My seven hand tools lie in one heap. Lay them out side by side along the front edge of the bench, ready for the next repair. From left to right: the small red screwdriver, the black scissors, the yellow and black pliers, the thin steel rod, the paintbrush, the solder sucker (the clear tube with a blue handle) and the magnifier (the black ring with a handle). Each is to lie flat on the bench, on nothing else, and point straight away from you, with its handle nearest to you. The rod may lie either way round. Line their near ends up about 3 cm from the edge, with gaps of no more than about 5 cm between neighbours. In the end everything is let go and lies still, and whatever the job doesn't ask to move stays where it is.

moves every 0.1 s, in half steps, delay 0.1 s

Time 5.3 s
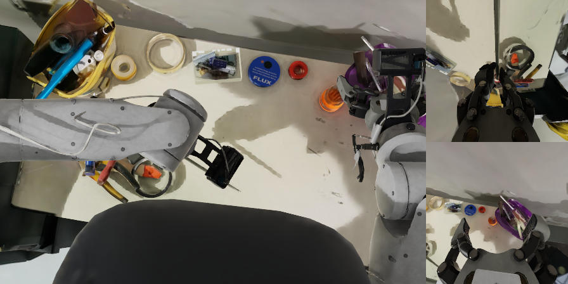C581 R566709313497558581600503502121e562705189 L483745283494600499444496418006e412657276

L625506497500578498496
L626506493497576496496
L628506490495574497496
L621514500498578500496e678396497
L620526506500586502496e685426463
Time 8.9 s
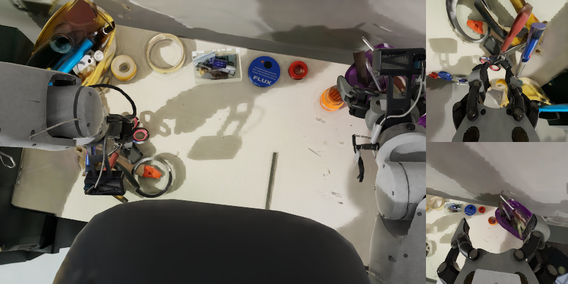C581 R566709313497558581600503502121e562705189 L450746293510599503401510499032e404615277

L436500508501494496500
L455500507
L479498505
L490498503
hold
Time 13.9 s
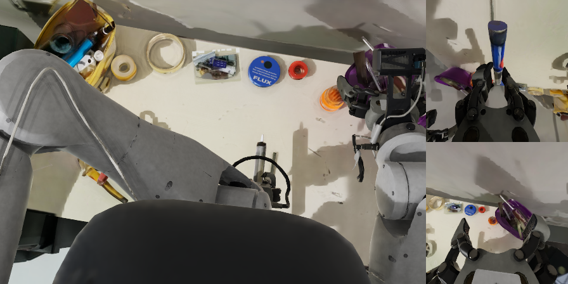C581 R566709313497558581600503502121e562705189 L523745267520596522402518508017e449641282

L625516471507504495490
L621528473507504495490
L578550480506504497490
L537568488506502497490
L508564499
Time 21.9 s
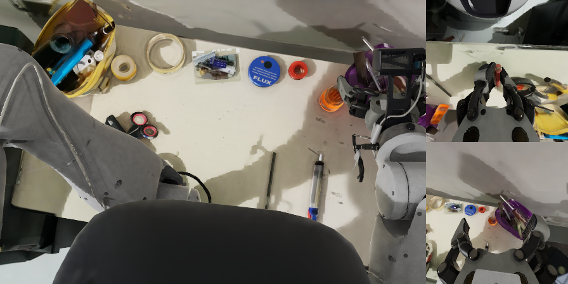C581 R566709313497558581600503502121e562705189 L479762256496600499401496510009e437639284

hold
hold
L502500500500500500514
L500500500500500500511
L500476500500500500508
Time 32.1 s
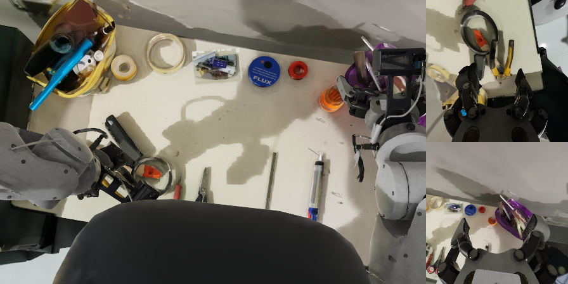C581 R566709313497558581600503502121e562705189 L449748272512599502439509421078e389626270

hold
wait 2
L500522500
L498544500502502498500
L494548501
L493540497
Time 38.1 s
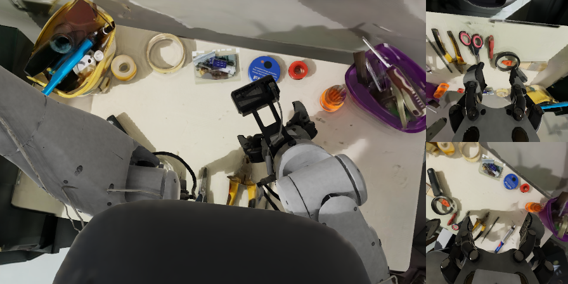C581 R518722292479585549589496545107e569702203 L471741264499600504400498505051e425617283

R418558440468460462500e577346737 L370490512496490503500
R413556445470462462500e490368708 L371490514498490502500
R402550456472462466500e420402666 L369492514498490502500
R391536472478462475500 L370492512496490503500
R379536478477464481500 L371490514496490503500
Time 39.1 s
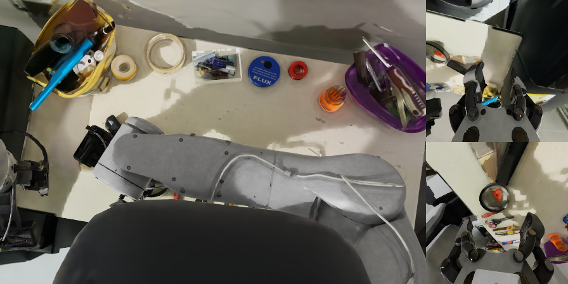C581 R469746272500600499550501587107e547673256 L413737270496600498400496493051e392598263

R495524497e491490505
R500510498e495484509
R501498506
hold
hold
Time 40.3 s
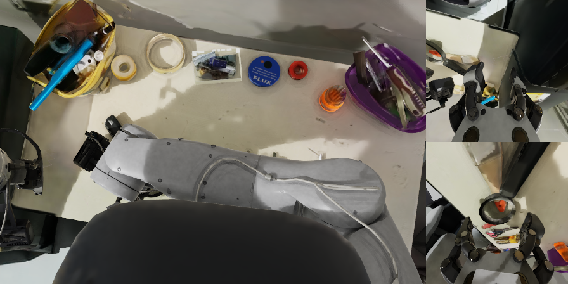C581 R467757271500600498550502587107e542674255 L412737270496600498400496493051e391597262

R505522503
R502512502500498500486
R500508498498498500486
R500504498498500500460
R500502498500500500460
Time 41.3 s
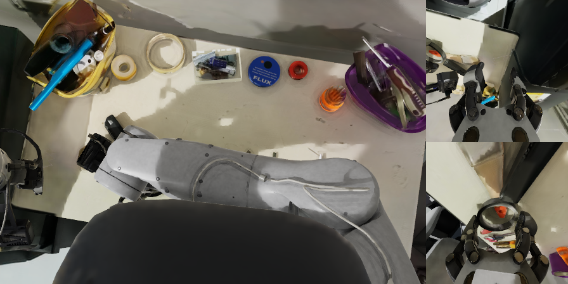C581 R468761272501600498549502587084e541673255 L412737270496600498400496493051e391597262

R500470500e507472519
R501462504e510466523
R503454510
R503450504
R499468504
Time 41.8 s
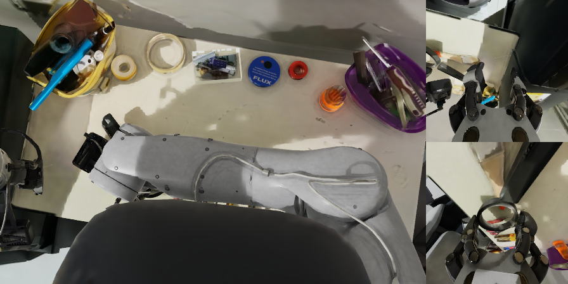C581 R468753271501600497549502587084e542668258 L412737270496600498400496493051e391597262

R499488504
hold
hold
R535498503500478500490
R567496502500458500490
R608498508502442500490
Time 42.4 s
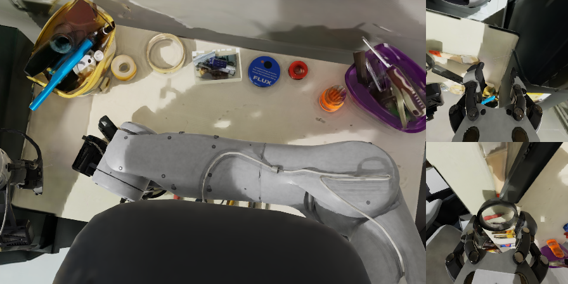C581 R471750270501600497539502592084e548665260 L412737270496600498400496493051e391597262

R629498508502430500490
R643498508504426497490e619436510
R641498509504426499490e615432498
R643496508504426499490
R643496506502428498490
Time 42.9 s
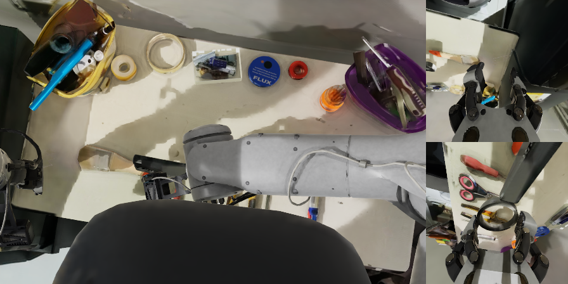C581 R502749271500600500473500596084e574653261 L412737270496600498400496493051e391598262

R642496504502426498490 L531506503500476500500
R640496505502428500490e607460443 L560512509500454500500
R642496502500430498490e601460436 L593518514502438498500
R640496501500430498490 L606520516502428498500
R646494502500424500490 L612522517499426496500
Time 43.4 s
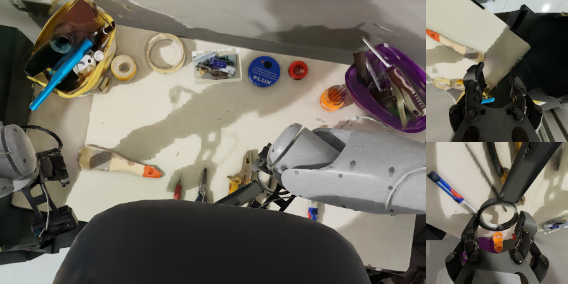C581 R535749273499600502418498557084e598641251 L424740271496600497410495456051e389606265

R659494496498416498490e537384464 L610524517500426498500
R677500495499406496490e522382470 L610524517500426498500
R689504493497402492490e516400471 L609524514500426498500
R651532493497422490490e503456491 L593528514500436500500
R597558497499452492490 L578532508498446500500e542568526
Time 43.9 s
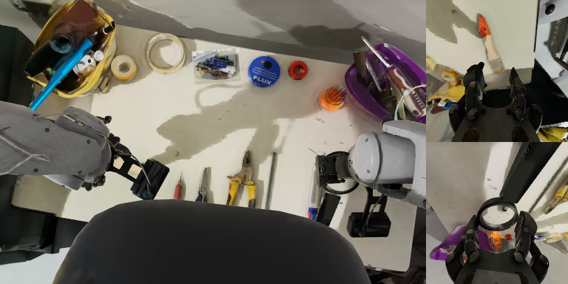C581 R566751274495600502400495492084e605624244 L451745276500600496460497408051e398622275

R536558495497480496490 L543536505498470500500e522556513
R511546494 L518536499498494500500
R500530498 L504522499
R498520500 L504508499
R496510501
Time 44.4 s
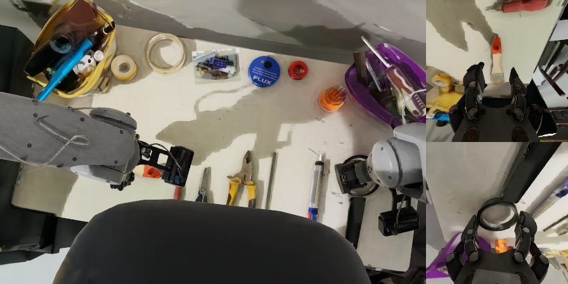C581 R575761274498600500403498478084e603628247 L459752276500600495477496403051e404632279

R496504501
hold
hold
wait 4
R500500500500500500514
R500500500500500500511
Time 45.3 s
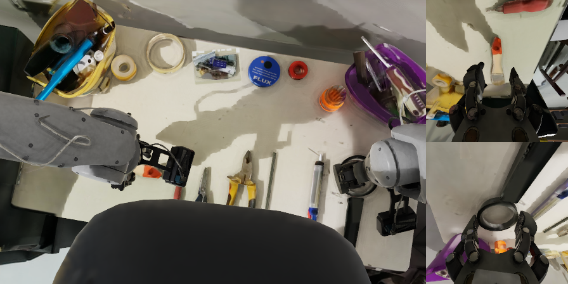C581 R574762274498600500403498478084e602629248 L459752276500600496477496403051e404632279

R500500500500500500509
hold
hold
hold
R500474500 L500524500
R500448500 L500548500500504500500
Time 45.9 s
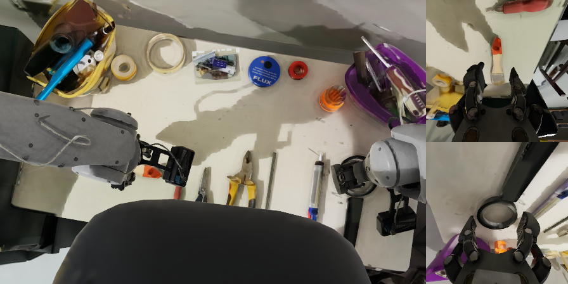C581 R574762274498600500403498478094e603628247 L460753277500600496477496403051e404633279

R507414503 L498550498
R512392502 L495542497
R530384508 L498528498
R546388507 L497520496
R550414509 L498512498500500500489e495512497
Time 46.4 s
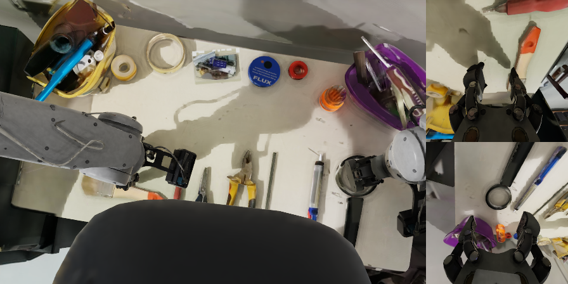C581 R578739274498600499403497477094e607613238 L460762277500600496475496403051e408639280

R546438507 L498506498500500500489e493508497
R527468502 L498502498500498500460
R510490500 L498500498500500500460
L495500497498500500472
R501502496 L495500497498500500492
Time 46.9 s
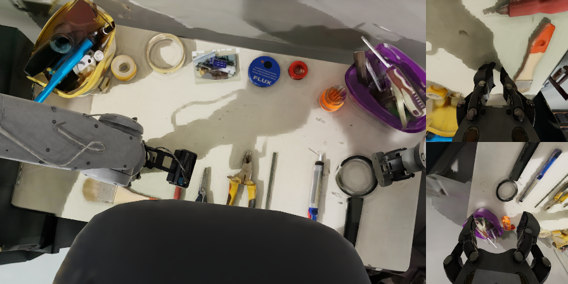C581 R584728275498600500403498478094e610605229 L460763277501600496475497403005e408640280

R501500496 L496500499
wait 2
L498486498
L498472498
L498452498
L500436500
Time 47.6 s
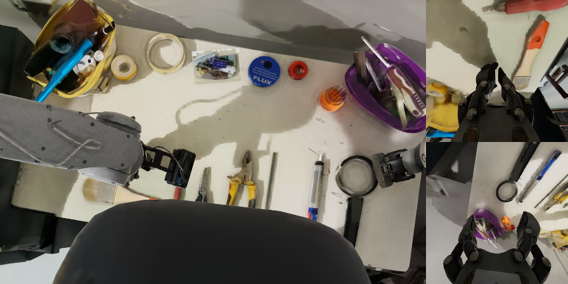C581 R585728275498600500403498478094e610605229 L460760277500600496475496403000e406638280

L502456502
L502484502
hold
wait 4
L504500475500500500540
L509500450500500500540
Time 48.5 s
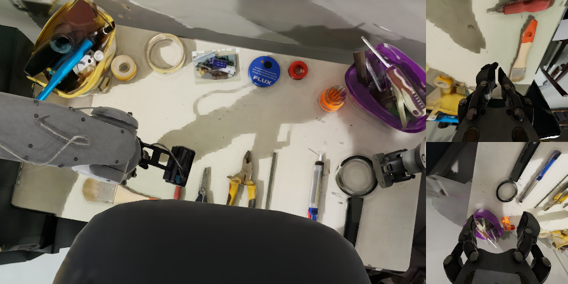C581 R585728275498600500403498478094e610605229 L460753276501600496475496403005e404633279

L511502429500502500540
L511502425500504500523
L509522438498504500510
L507544456e512548498
L503548477e510546497
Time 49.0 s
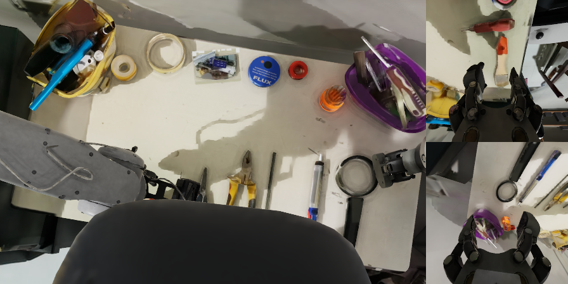C581 R585728275498600500403498478094e610605229 L462755262500600496474497403052e406638279

L502542490
L502528502
L500522500
L500512500500500500488
L502506500500500500488
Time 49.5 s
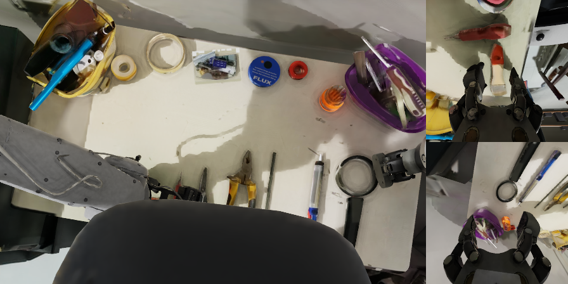C581 R585728275498600500403498478094e610605229 L462763260500600496474496403050e407644279

L502502502500500500460
L502502502500500500460
L502502502500500500471
L502502500500500500471
L502502500500500500471
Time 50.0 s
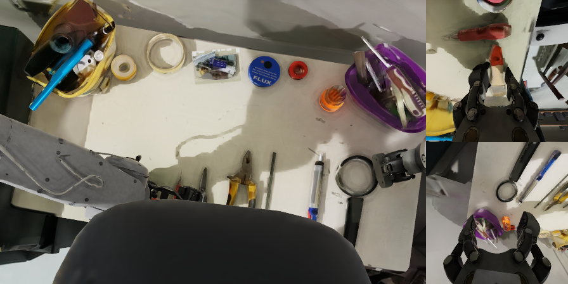C581 R585728275498600500403498478094e610605229 L462763260500600496475496403031e407644279

L502488500
L502472500
L502450502
L503438504
L505460503
L505486503e487498494
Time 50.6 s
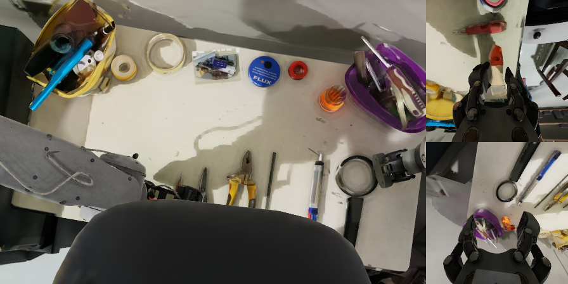C581 R585728275498600500403498478094e610605229 L462754260500600496475496403031e405639279

Le491506495
hold
hold
hold
L524486498502518500490
L548472497502536500490
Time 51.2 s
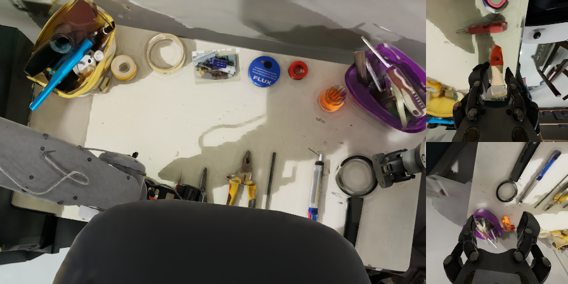C581 R585728275498600500403498478094e610605229 L463753260499600496473496404031e406639279

L592478496502554498490
L619492496504564497490
L633498496505568495490e618522518
L633498494505566495490e612524507
L632500492503564495490
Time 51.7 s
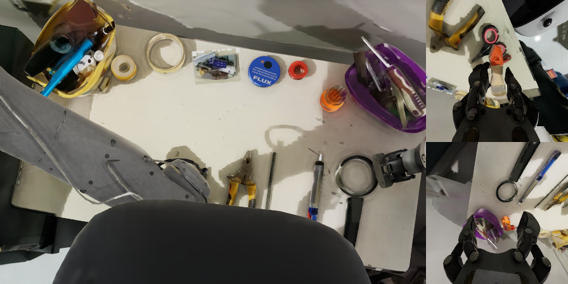C581 R585728275498600500403498478094e610605229 L487749258499600498428498431031e428640284

L634500491501566496490
L633500494501566496490
L635500493503566495490e603512474
L632504492503564495490e602514464
L632510488499564494490
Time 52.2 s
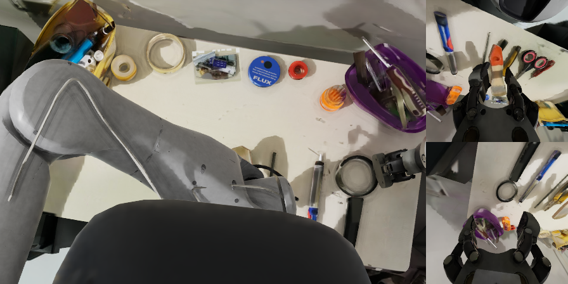C581 R585728275498600500403498478094e610605229 L519750256501600499401501486031e455643280

L592534496499548496490
L555556500502530498490
L518556501502514502490e542514469
L506542499e525512480
L498528502
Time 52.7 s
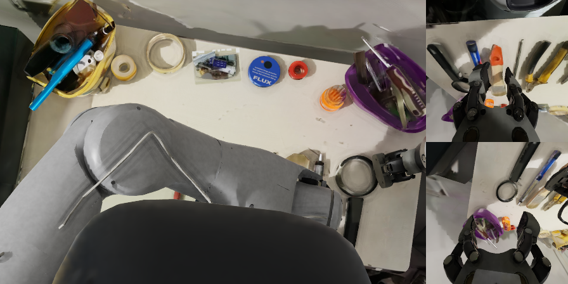C581 R585728275498600500403498478094e610605229 L536760255503600499402503518030e472647271

L500520500
L500510500
L500504500
hold
hold
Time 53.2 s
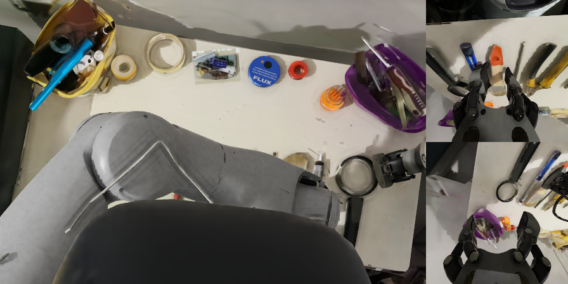C581 R585728275498600500403498478094e610605229 L536762255503600499402503518030e473649270

L500500500500500500514
L500498500500500500511
L500474500500500500509
L498450498
L485416508500500502500
L472394514501500504500
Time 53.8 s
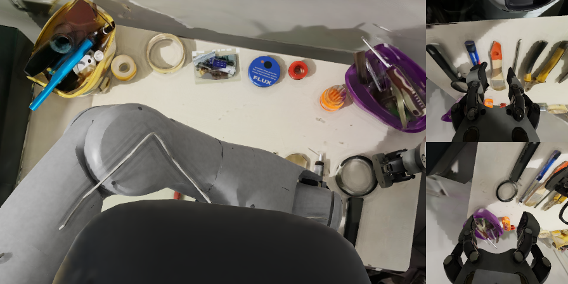C581 R585728275498600500403498478094e610605229 L535756255502600499402502518040e471644272

L450402532501500506500
L429420541501500506500e458396527
L435446538e470404515
L447462537505502505500
L472482518
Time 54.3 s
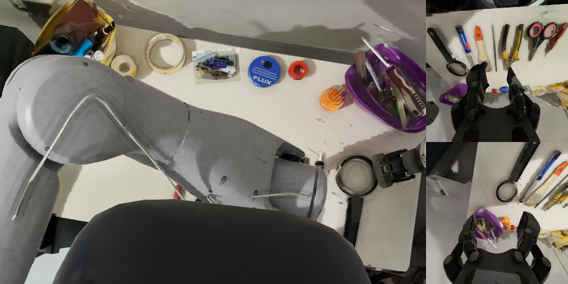C581 R585728275498600500403498478094e610605229 L522736262497600499402498518040e462625279

L491494505
hold
hold
hold
hold
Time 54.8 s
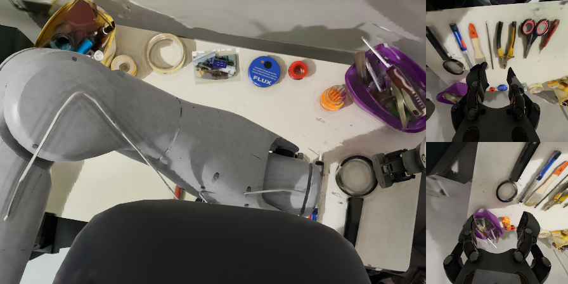C581 R585728275498600500403498478094e610605229 L519735263496600499402497518040e460622279

hold
hold
hold
hold
hold
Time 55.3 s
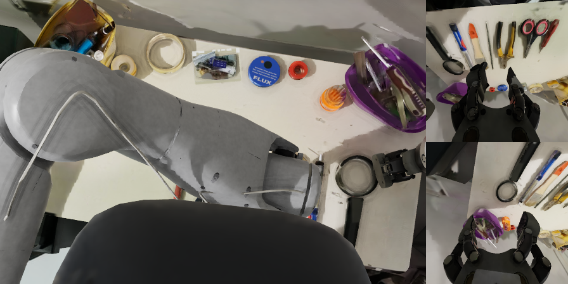C581 R585728275498600500403498478094e610605229 L519735263496600499402496518040e460622279

hold
hold
hold
hold
hold
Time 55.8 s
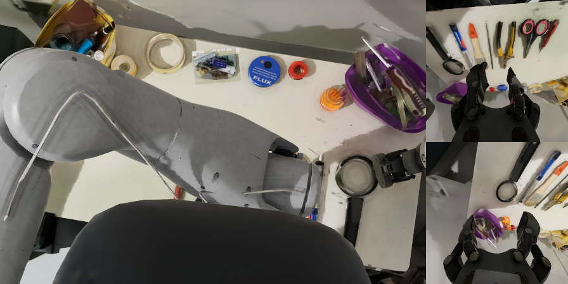C581 R585728275498600500403498478094e610605229 L519735263496600499402496518040e460622279

done
